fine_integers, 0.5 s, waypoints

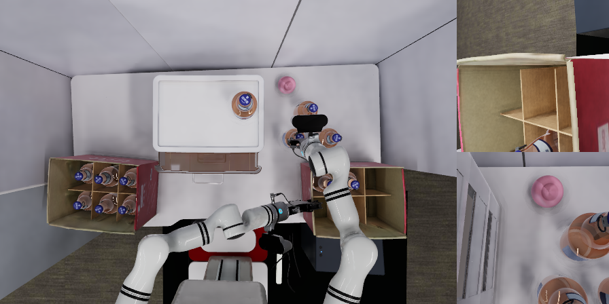R 489 -264 217, 17 0 -99, 4 -100 1, 54. L 289 -288 259, 5 -77 -64, -3 64 -77, 19. Camera 483 -62 1400, -2 3 -100, -2 -100 -3
48938,-26436,21741,31241,642,2627,5377,28915,-28823,25913,-763,28092,-13197,1894

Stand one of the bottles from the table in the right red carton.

49508,-26165,20949,31289,732,2625,4042,28881,-28677,25712,-769,28147,-13116,0
